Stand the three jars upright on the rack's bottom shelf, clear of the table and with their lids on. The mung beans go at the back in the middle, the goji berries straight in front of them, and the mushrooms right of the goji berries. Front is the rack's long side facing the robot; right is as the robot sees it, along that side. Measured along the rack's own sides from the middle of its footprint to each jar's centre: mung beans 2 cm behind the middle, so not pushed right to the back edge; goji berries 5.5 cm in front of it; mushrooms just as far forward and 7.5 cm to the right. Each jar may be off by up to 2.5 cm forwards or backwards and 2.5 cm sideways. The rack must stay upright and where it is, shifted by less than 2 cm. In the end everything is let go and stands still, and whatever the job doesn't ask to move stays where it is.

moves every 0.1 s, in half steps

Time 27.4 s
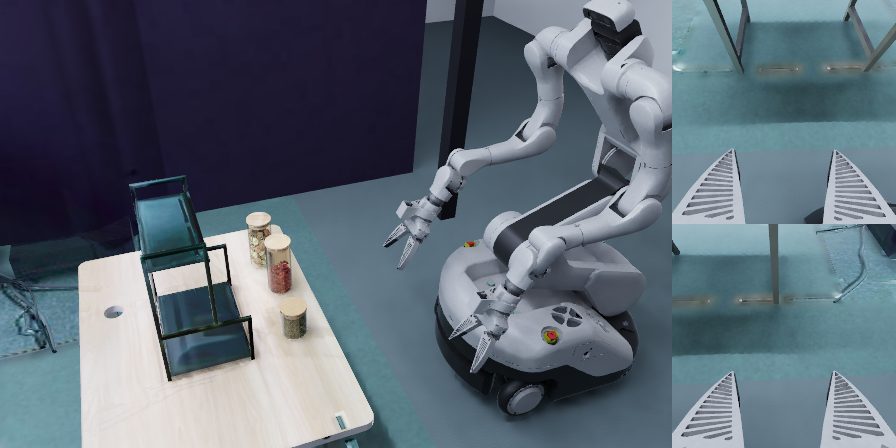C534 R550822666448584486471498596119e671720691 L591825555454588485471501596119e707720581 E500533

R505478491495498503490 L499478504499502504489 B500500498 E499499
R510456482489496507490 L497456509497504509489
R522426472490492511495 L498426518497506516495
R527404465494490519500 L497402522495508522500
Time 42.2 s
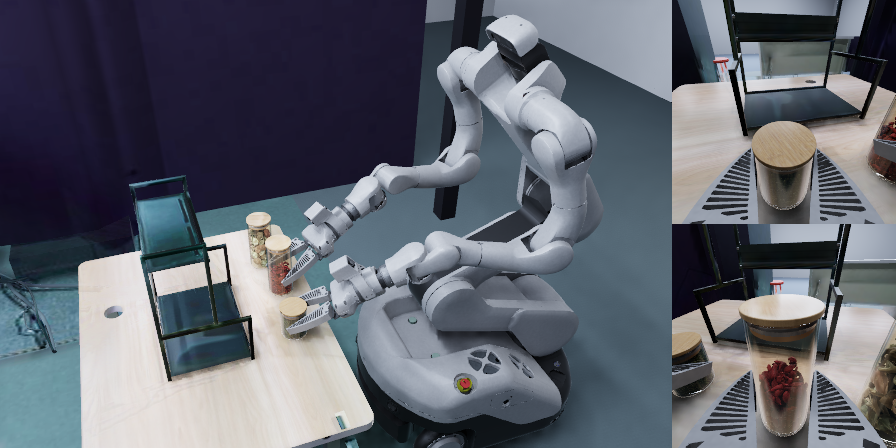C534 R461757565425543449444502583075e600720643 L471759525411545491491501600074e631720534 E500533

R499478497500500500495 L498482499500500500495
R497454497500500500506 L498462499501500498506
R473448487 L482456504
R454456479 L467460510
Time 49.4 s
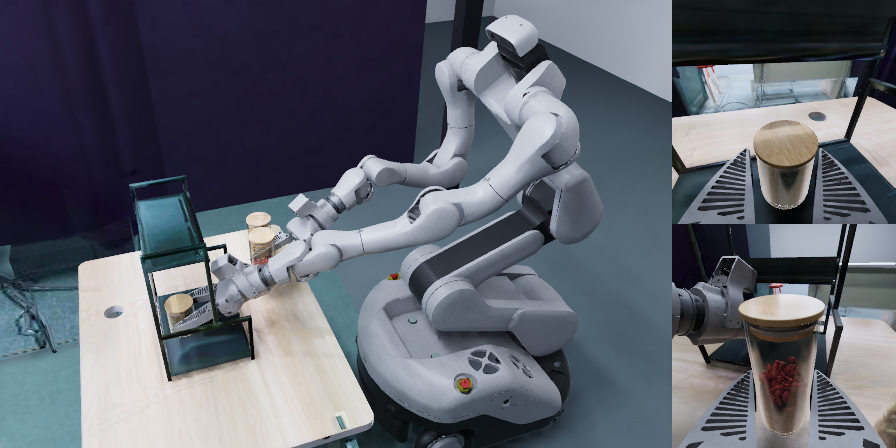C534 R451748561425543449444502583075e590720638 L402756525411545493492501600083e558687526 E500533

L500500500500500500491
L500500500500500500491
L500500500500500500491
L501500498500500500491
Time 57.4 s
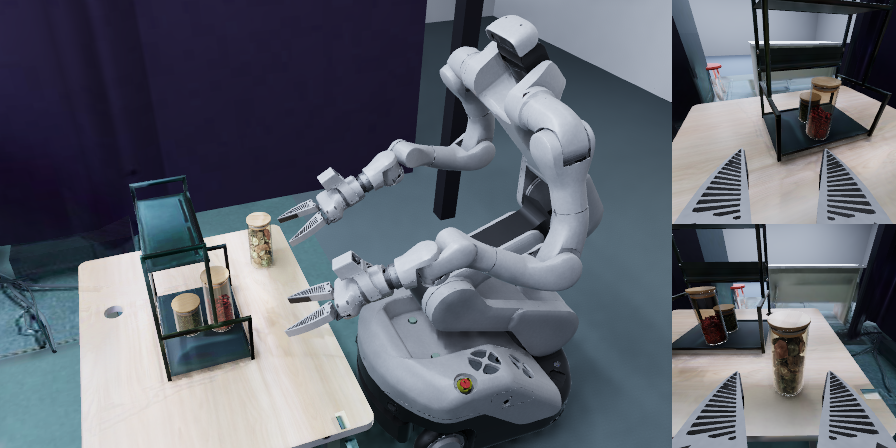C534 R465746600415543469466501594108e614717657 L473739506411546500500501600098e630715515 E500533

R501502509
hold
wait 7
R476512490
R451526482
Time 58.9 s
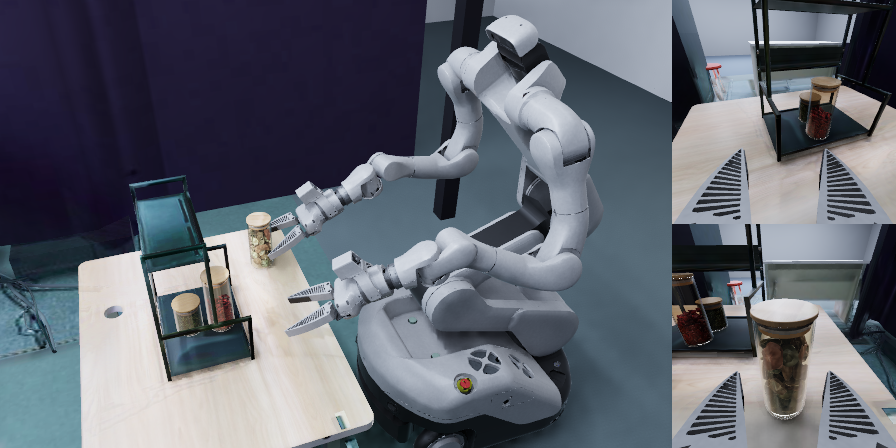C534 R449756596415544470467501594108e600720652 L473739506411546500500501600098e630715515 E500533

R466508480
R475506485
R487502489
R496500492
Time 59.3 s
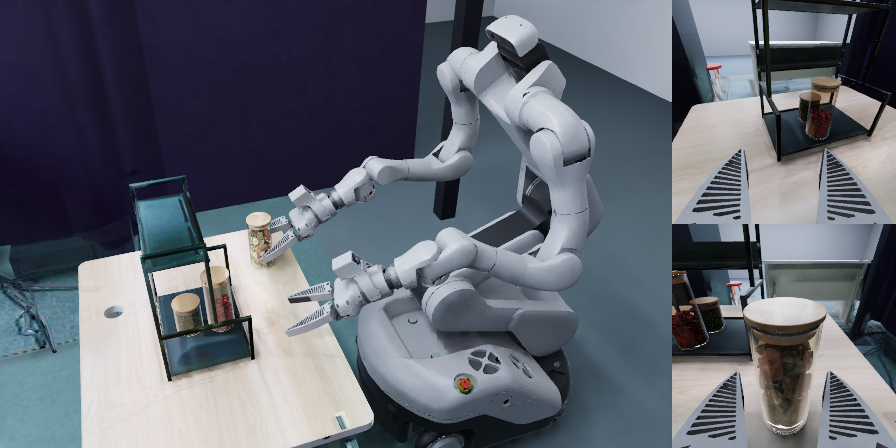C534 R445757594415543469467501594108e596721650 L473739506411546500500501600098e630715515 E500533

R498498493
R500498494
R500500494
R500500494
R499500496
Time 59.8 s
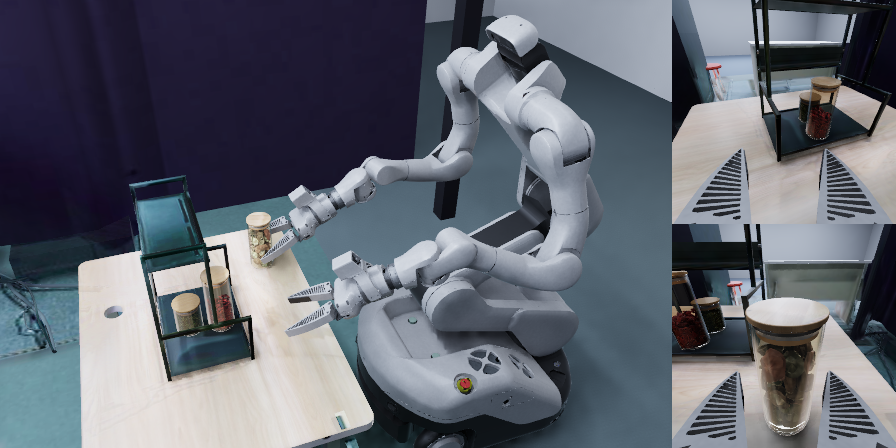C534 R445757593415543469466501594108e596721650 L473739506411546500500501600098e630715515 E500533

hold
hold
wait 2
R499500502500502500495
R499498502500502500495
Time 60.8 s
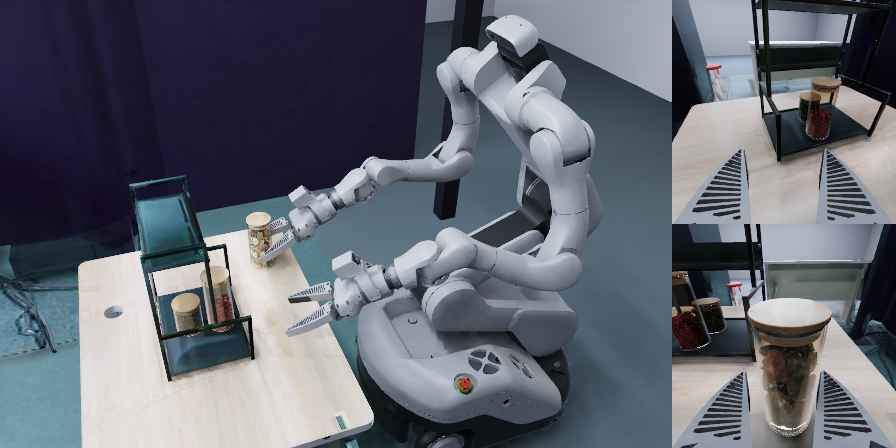C534 R445757593415543469467501594090e596721649 L473739506411546500500501600098e630715515 E500533

R499500502500500500491
R499500502500500500491
R500500500500500500491
R500500500500500500491
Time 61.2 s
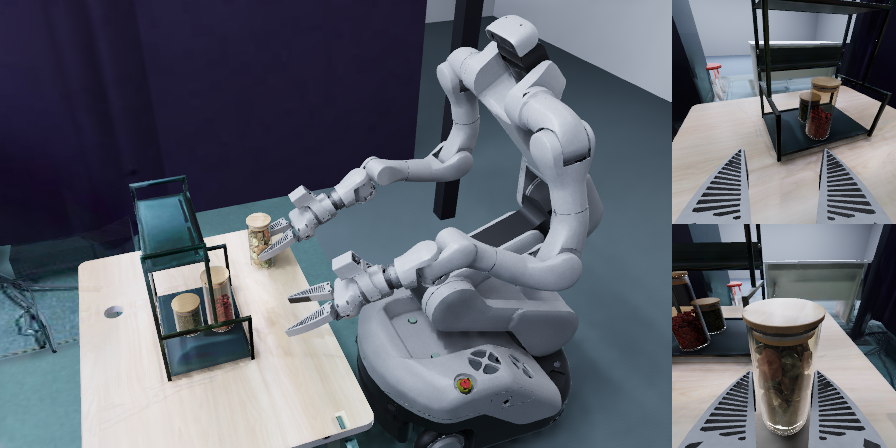C534 R445757593415543469467501594075e596721649 L473739506411546500500501600098e630715515 E500533

R500500500500500500491
R500500500500500500491
R500500500500500500495
R500500500500500500495
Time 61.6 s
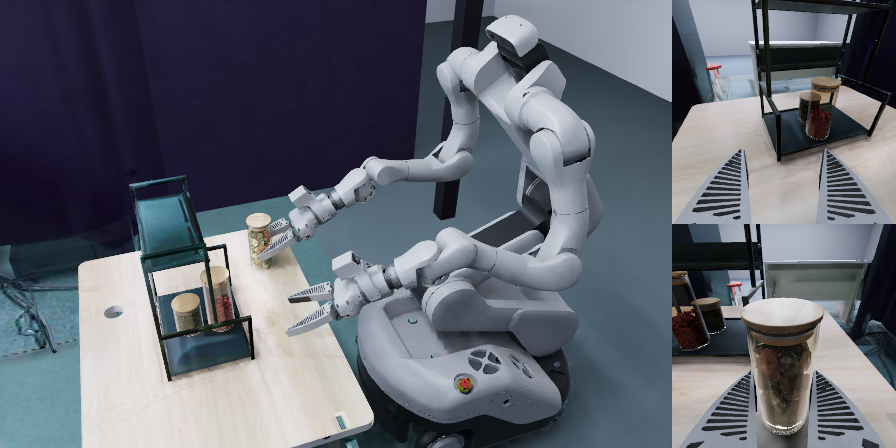C534 R445757593415543469467501594073e596721649 L473739506411546500500501600098e630715515 E500533

R499476496500500500495
R501454492500498500506
R499452470499502502500
R499464451
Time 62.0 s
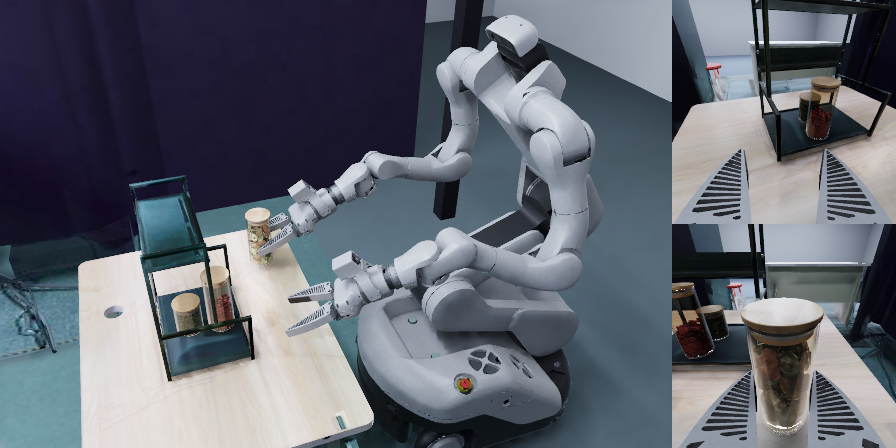C534 R445751590415543470467501594073e595721646 L473739506411546500500501600098e630715515 E500533

R502478412498508499500
R501486391500512500500
R503492383498510499500
R499488396497510501500
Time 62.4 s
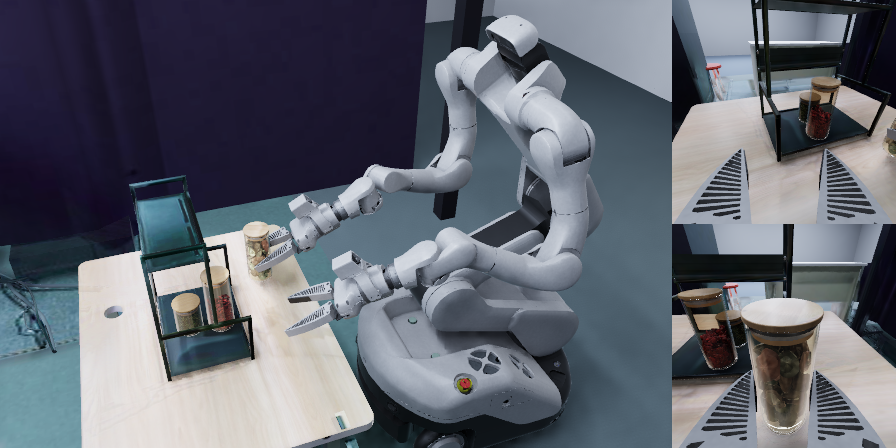C534 R446749569413544476474500596073e593718632 L473739506411546500500501600098e630715515 E500533

R497488421497508501500
R499490441497506501500
R497492470e485496487
R500494487e489502503
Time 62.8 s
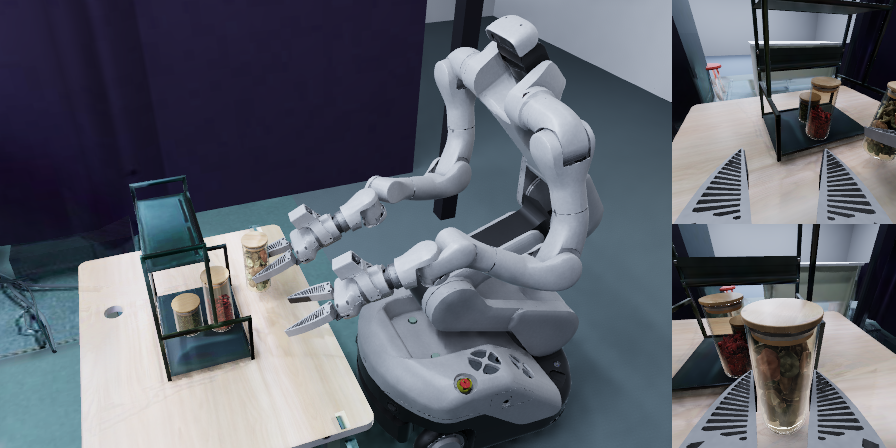C534 R446749560412543479477502597073e591716624 L473739506411546500500501600098e630715515 E500533

R496494499
R499494497
R501496496
R501496496
hold
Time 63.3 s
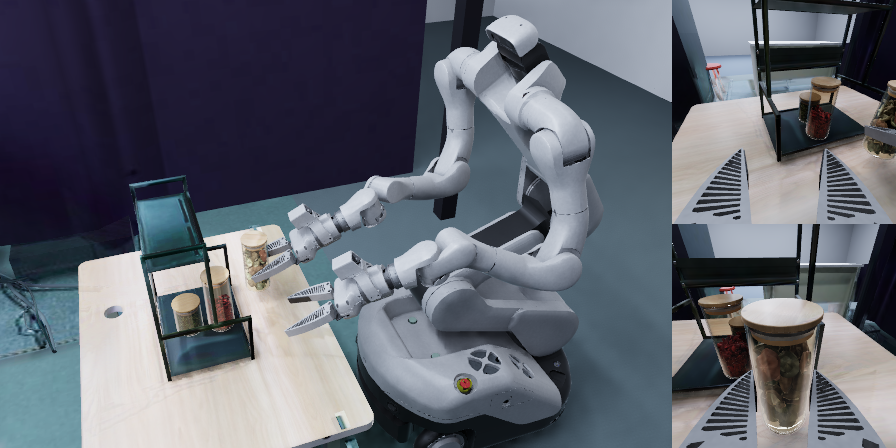C534 R446748560412543479477501597073e589716624 L473739506411546500500501600098e630715515 E500533

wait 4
R475500492
R449500483
R417500477
R398496470e398482477
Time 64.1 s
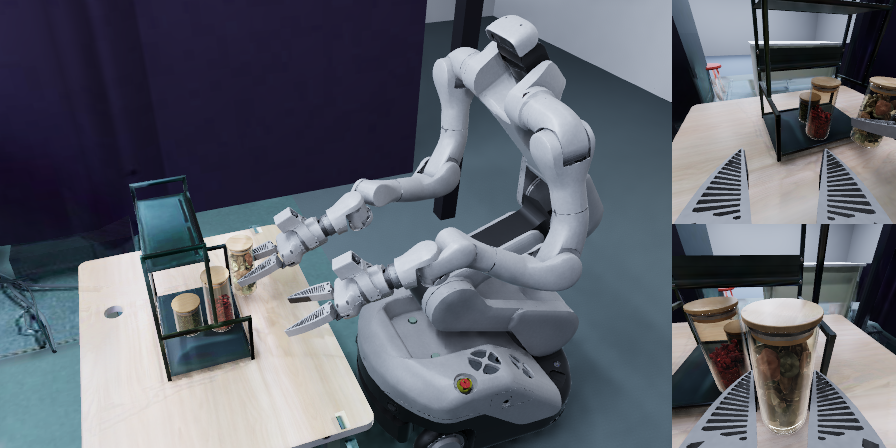C534 R435749555413544478477502597073e580714620 L473739506411546500500501600098e630715515 E500533

R400496471e397478481
R403494482
R432510490
R461520491
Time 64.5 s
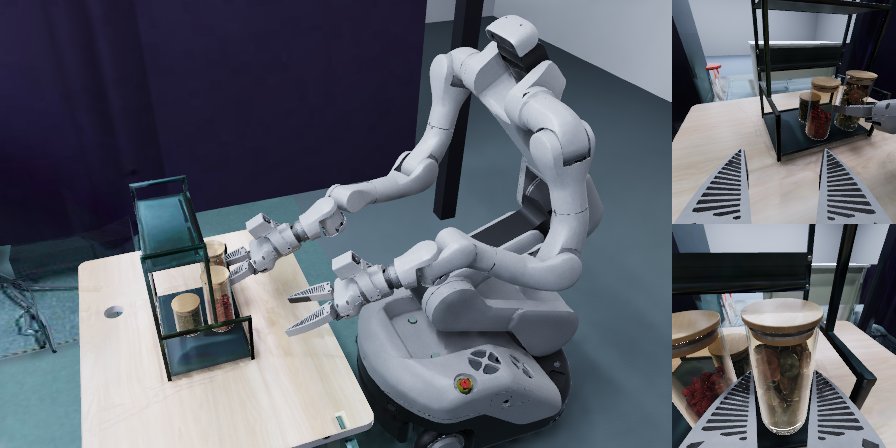C534 R419751551412543479477501597073e565710617 L473739506411546500500501600098e630715515 E500533

R484526497
R494522500e484502511
R497514501e487504513
R495504509
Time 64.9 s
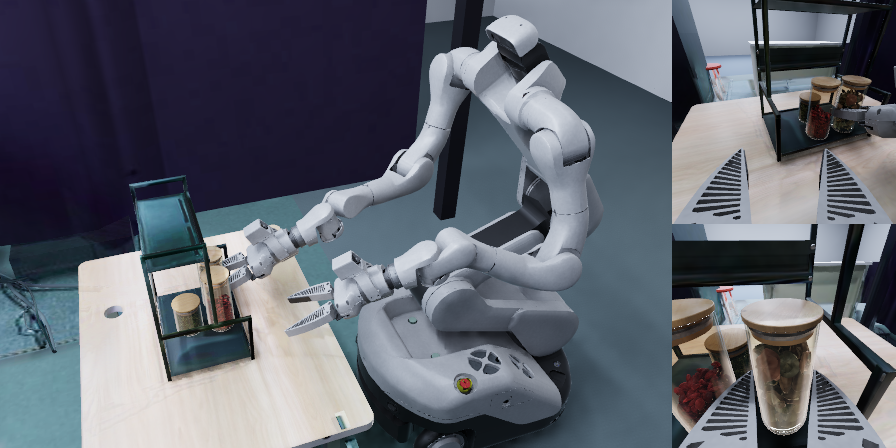C534 R418754551412543478477502597073e562709618 L473739506411546500500501600098e630715515 E500533

R498502506
hold
hold
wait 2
R499502502501500498514
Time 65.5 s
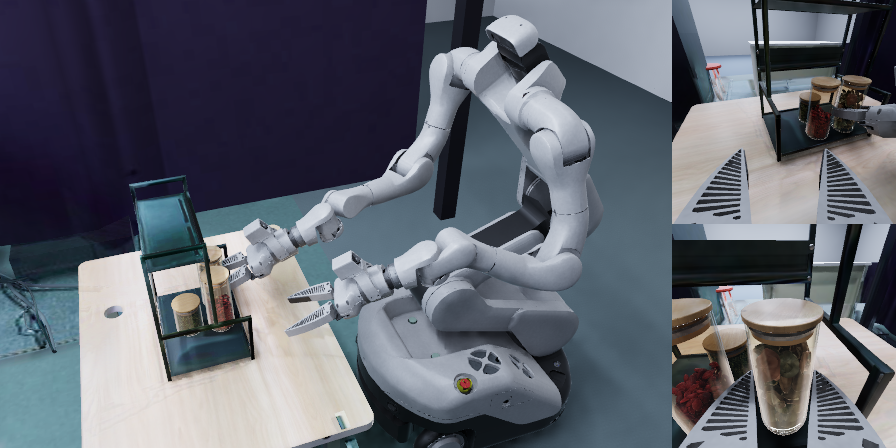C534 R418754551412543479477501597075e562709618 L473739506411546500500501600098e630715515 E500533

R500502500501500498509
hold
hold
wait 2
R522490503
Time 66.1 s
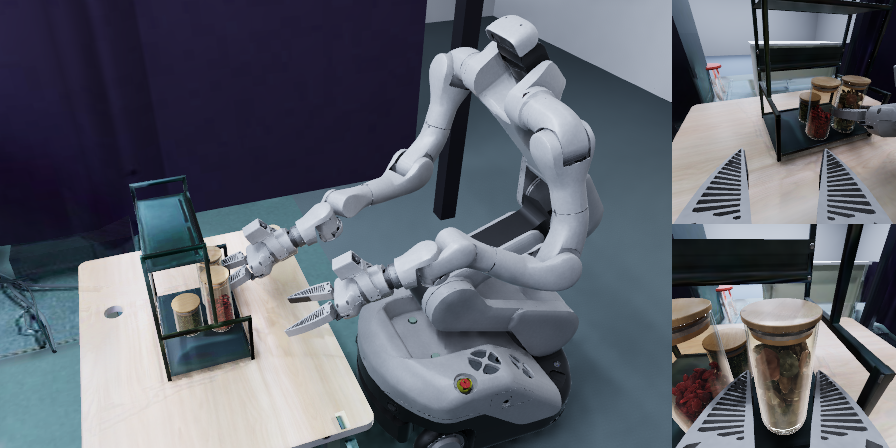C534 R418753551412543479477501597082e563710618 L473739506411546500500501600098e630715515 E500533

R545476504499498502500
R578468511
R600466523
R600468523
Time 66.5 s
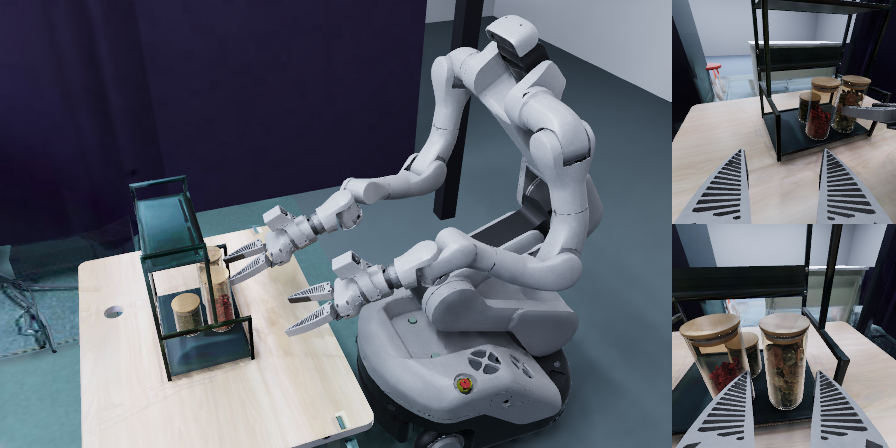C534 R433744554412542478476502597082e574715623 L473739506411546500500501600098e630715515 E500533

R590472521
R568482516e546514528
R551488513e531510521
R527498507
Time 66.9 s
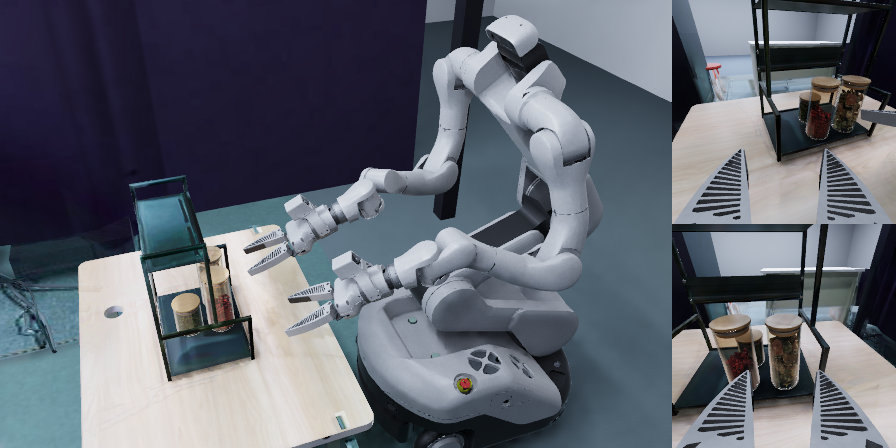C534 R444740557412542478477502597082e583717627 L473739506411546500500501600098e630715515 E500533

R512504502
R504504499
R504504499
R504504499
R504502499
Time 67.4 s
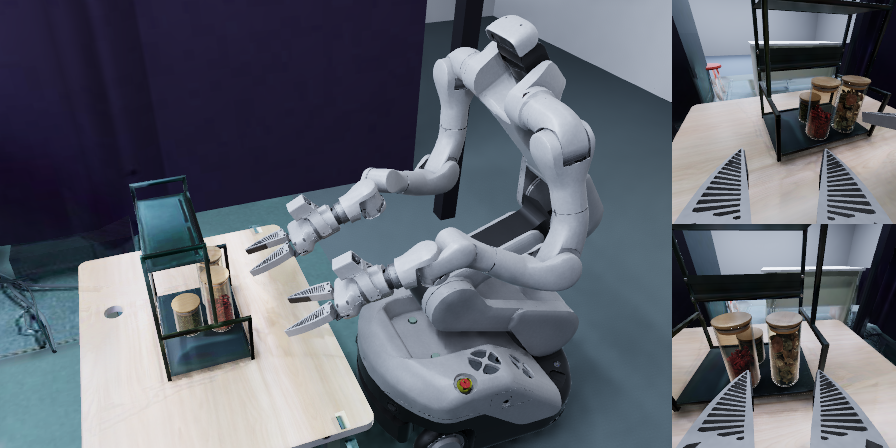C534 R445740557412543478476502597082e583717627 L473739506411546500500501600098e630715515 E500533

hold
hold
hold
hold
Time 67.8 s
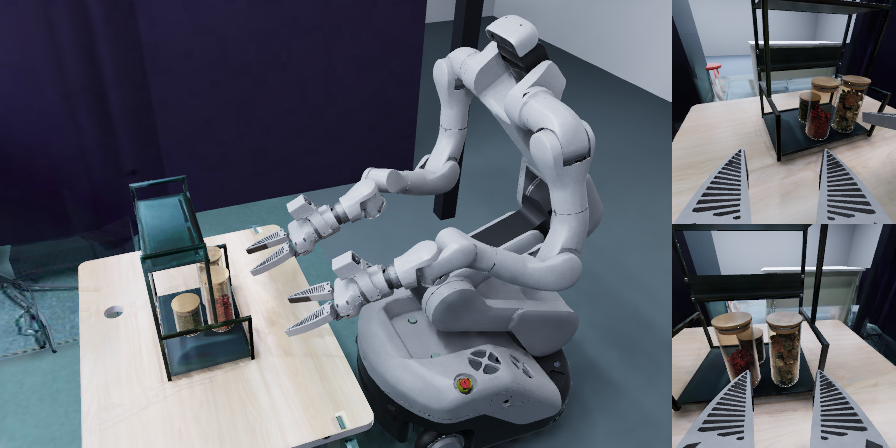C534 R446740557412543478476502597082e584717627 L473739506411546500500501600098e630715515 E500533

hold
hold
hold
hold
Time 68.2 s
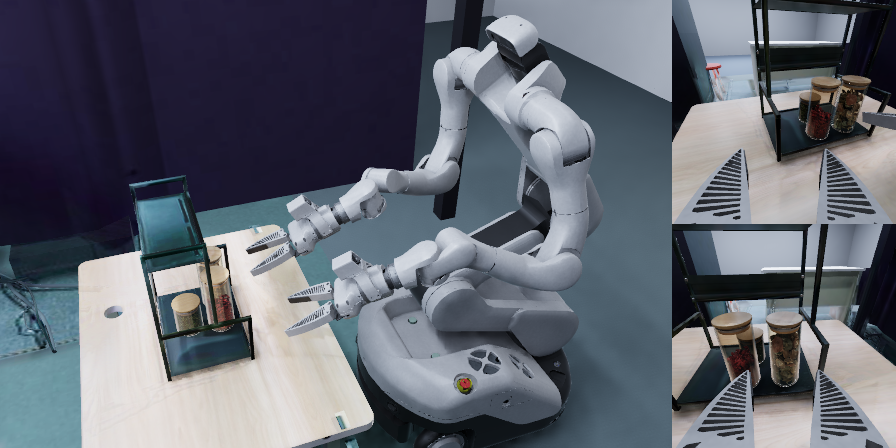C534 R446740557412543478476502597082e584717627 L473739506411546500500501600098e630715515 E500533

hold
hold
hold
hold
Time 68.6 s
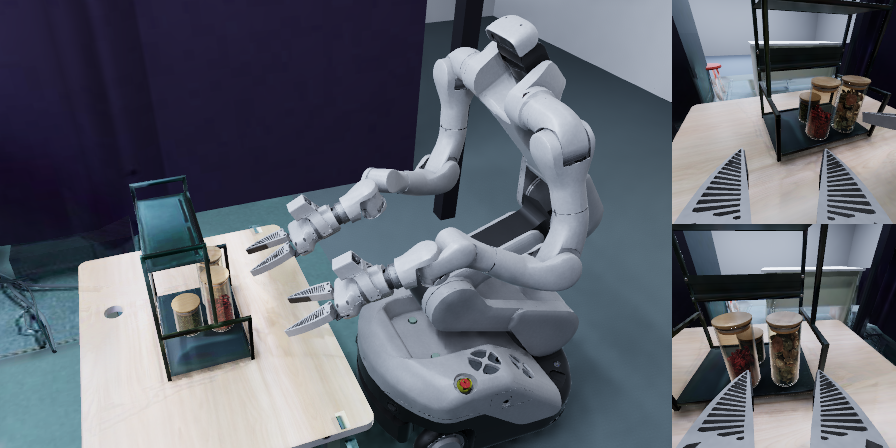C534 R446740557412543478476502597082e584717627 L473739506411546500500501600098e630715515 E500533

done
